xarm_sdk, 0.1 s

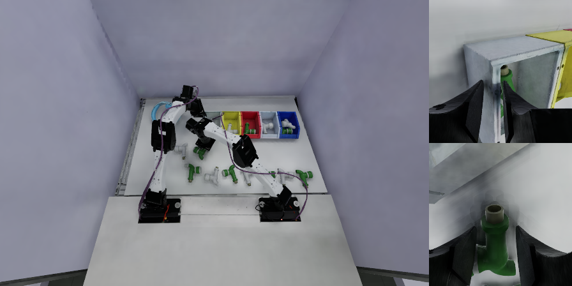R 337 81 16, 24 -14 -96, -51 -86 0, 45. L 550 93 79, 45 -49 -75, -2 -84 54, 22. Camera -197 32 965, 52 -1 -86, -1 -100 0
right.set_servo_cartesian([337.3, 80.7, 15.9, -179.8, -16.1, -30.6])
right.set_gripper_position(402)
left.set_servo_cartesian([550.1, 93.0, 79.4, 144.0, -22.8, 14.2])
left.set_gripper_position(192)

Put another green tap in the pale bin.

right.set_servo_cartesian([337.3, 80.4, 15.8, -179.9, -16.1, -30.4])
right.set_gripper_position(87)
left.set_servo_cartesian([550.9, 95.3, 77.3, 144.3, -23.0, 13.8])
left.set_gripper_position(21)
